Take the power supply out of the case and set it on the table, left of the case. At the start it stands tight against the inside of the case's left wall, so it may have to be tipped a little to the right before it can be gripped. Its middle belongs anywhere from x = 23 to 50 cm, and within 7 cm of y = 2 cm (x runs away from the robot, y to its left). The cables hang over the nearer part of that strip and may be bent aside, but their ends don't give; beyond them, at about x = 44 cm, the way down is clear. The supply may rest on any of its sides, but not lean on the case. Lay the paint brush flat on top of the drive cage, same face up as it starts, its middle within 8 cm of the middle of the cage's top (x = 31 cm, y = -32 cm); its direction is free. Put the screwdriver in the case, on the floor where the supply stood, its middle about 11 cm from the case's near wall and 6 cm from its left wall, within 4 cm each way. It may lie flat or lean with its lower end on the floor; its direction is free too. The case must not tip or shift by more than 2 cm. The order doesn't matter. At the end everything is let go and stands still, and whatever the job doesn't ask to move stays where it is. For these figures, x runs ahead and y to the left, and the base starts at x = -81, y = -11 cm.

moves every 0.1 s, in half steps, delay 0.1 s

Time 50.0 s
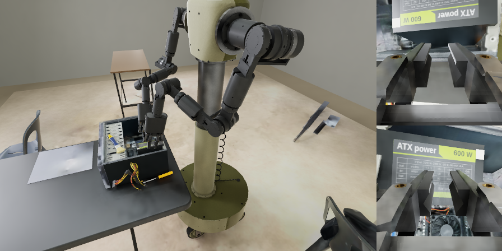C534 R443675465507576435408479466019e470609583 L453668446478597507594519529020e530608407 E500545

R500502504
R500502504
R499504504
R499504504
R499504504
R500504504
R500504504
R499504504
R499502502
R499502504
R500504504
R500504504 L497512501
R499504504 L494522504
R499504502 L492526503
R499502504 L492526503
R500502504 L495516502
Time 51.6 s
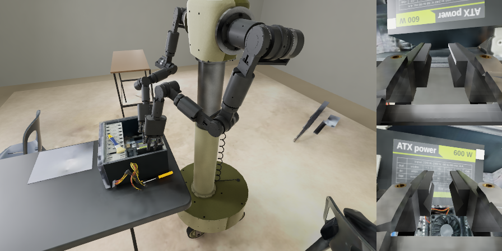C534 R443675465507576435408479466019e470609583 L452673447478597507594519529020e530608407 E500545

R500504504 L495516502
R499504504 L495524502
R499504504 L496514500
R501504503 L496514500
R501502503 L495524502
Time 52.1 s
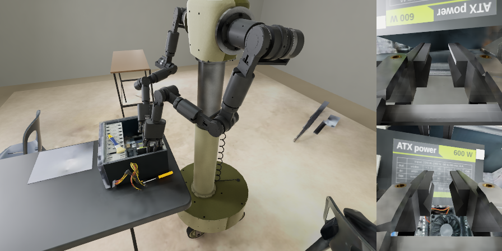C534 R443675465507576436408479466019e470609584 L451678447478597507594519529020e530608407 E500545

R499502504 L497516501
R499504504 L497504501
R499504504 L499500504
R503496499 L499500504
R505488491
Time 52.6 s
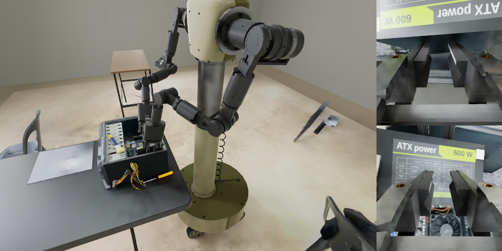C534 R443675465506577436408479466019e470609583 L450680448478597507594519529020e530608407 E500545

R505484487
R506480485
R501492503498502499500
R493502519
R488506525500504500500
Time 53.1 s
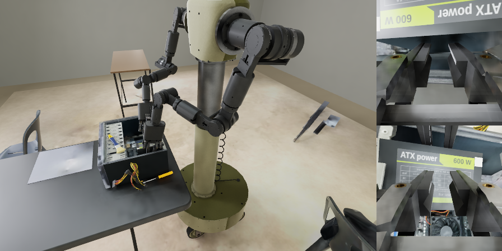C534 R444673466507577436408480466019e470609583 L450680447478597507594519529020e530608407 E500545

R488506525
R491506524501504498500
R491506524
R490504526
R488504525498504499500
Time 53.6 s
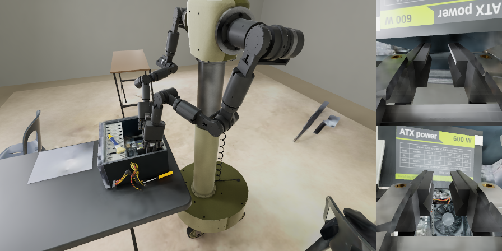C534 R441675472505577436407480468019e471609589 L450680447478597507594519529020e530608407 E500545

R488506525
R491506524
R492512521
R494518517
R494518517
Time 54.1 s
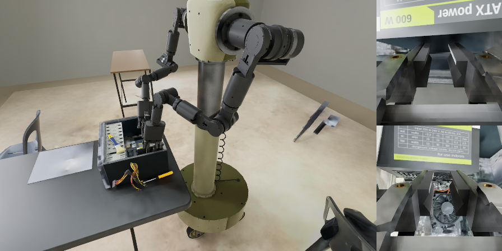C534 R438677478504576435407480470019e471609594 L450680447478597507594519529020e530608407 E500545

R495514513
R499514504
R501516496
R502516494
R502514494
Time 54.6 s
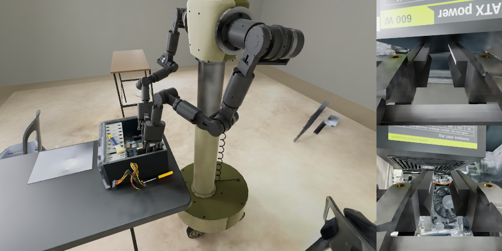C534 R437682479504577436407480470019e471609594 L450680447478597507594519529020e530608407 E500545

R502512494
R502510494
R503508497
R501506496
R501508496
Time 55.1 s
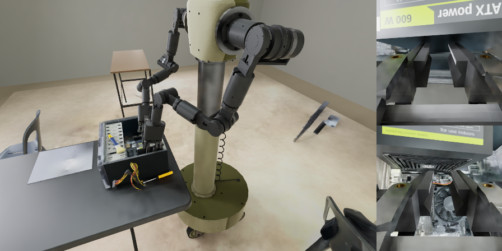C534 R438685478504577436407480470019e472610593 L450680447478597507594519529020e530608407 E500545

R501508496
R501506496
R501506498
R501506498
R501506498
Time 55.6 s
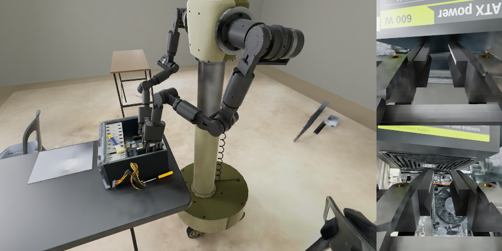C534 R438687478504577436407480470019e473610592 L450680447478597507594519529020e530608407 E500545

R501504496
R501504496
R501506498
R501506498
R501504498
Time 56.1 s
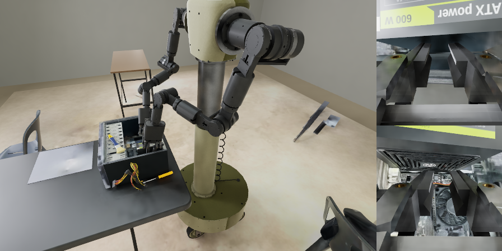C534 R438689477504577436407480470019e473610591 L450680447478597507594519529020e530608407 E500545

R503506499
R501506496
hold
hold
hold
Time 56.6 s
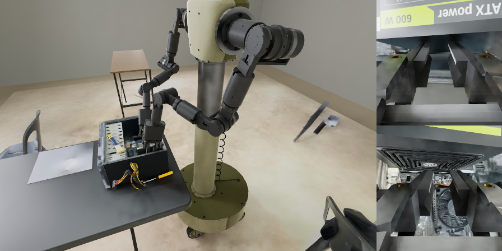C534 R439690476504577436407480470019e473610590 L450680447478597507594519529020e530608407 E500545

hold
R504496495 L499498502497500501500
R505496491502502501500
R506496489
R504496489
R504496491
R502498494
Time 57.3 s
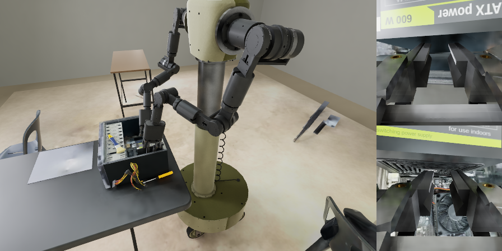C534 R440689474503577436406480471019e474610588 L450680448477597506594520529020e529608408 E500545

R501496496 L499498502
R501494496 L498498506
R502496494 L498500506
R502496494 L499500504
R501496496
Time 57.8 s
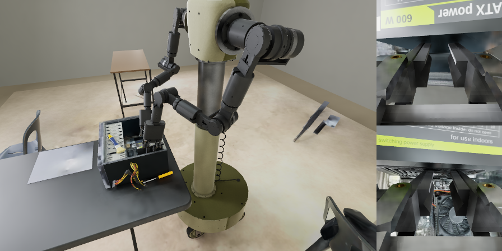C534 R440689473503577437406481471019e474610588 L450680448477597505594520529020e529608408 E500545

R501496498 L499498504
R501496496 L498498506
R501496496 L498496506
R501494496 L498496506
R503494497 L498498506
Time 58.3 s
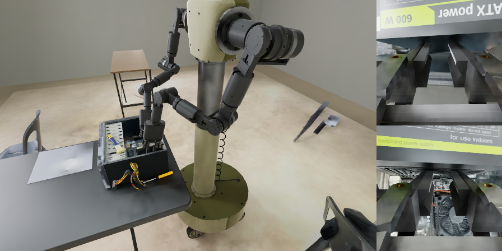C534 R440688473503578437406481471019e474610587 L450681448478597505594520529020e529608409 E500545

R501494496 L498498506
R502494494 L498496506
R502494494 L498496506
R502494494 L498496506
R502492494 L497496507
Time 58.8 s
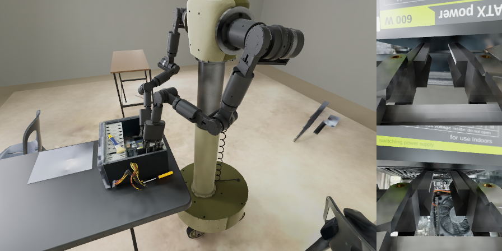C534 R441688473503578438406481471019e474610587 L450681448478598504594520529020e529607409 E500545

R502492494 L497496507
R502492494 L497496507
R503490493 L496496509
R503492493 L496496509
R503492493 L497498507
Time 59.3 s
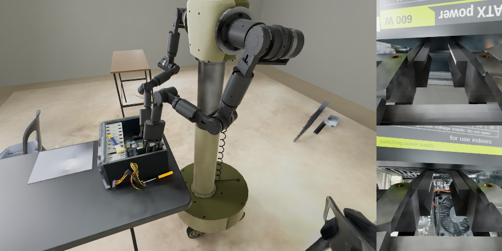C534 R441688473503579438406481471019e474610587 L450680448479598504594519529020e528607409 E500545

R502492494 L497498507
R502494494 L497496507
R503494493 L497496507
R501492492 L497498507
R500494494 L497496507
R502494494 L496496509
R502492494 L496498509
R502494494 L497498507
R503494493 L497496507
R501492492 L496496509
R502494494 L497496507
R502494494 L497496507
R502494494 L496498509
R502492494 L496496509
R503490493 L495494507
R503490493 L497494507
R502490494 L496492509
R500482494 L497484507
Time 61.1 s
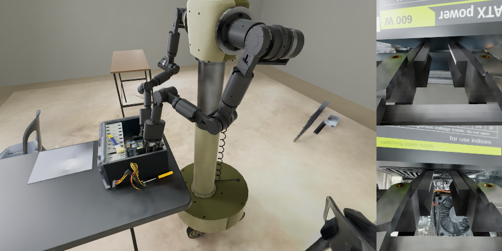C534 R441687473503579438406481471019e474610587 L450680448479598503594519529020e528607410 E500545

R500476494 L497478507
R502472494 L496474509
R502468494 L496470509
R500466494 L496468509
R502472494 L496476509
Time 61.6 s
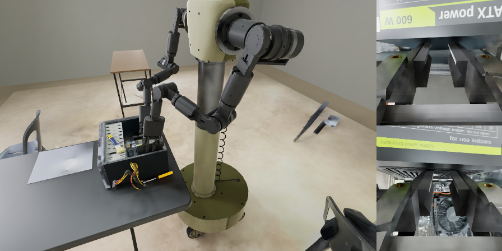C534 R441681473503579438406481471019e473610588 L450674447479598503594519529020e527607410 E500545

R500474494502500501500 L495480507506502502500
R498470493504500501500 L495478507507502503500
R498466493504500501500 L493476506507500503500
R498466493504500501500 L493476506507500503500
R497466490504500501500 L493476506509502505500
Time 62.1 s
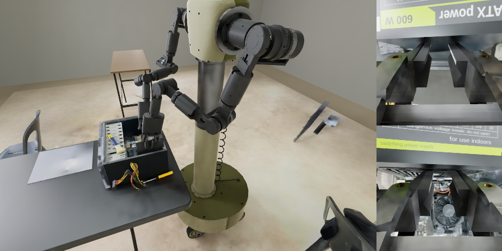C534 R440675474502582442406481470019e471609586 L449668448477597508593520530020e527607408 E500545

R498466493504500501500 L493476506509502505500e500500478
R498468493504500501500 L494476504507500503500e494496481
R497468490504500501500 L494476504506500502500
R497466490 L492476505506500502500
R495466490502500501500 L492474505506502502500
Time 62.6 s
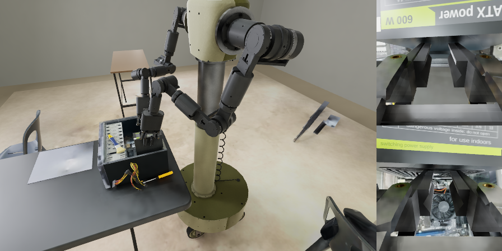C534 R439667473501584446407481469019e467608582 L448663447475596513593520531020e527606405 E500545

R495468490 L492474503506502502500
R495466490501500503500 L490474505507500503500
R495466490503500503500 L490474505507500503500
R499478491 L493484506e489494483
R497478490 L493484506e488492481
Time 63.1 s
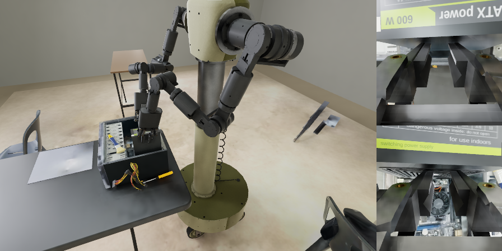C534 R437661472499586450407480468019e463606578 L446658446474595516593520532020e525606403 E500545

R495472490502500501500 L492476505506502502500
R495466490 L490472505507502505500
R493464489502500501500 L490474503507500503500
R493468489 L490474505506500502500
R496470488502500501500 L490476505506500502500
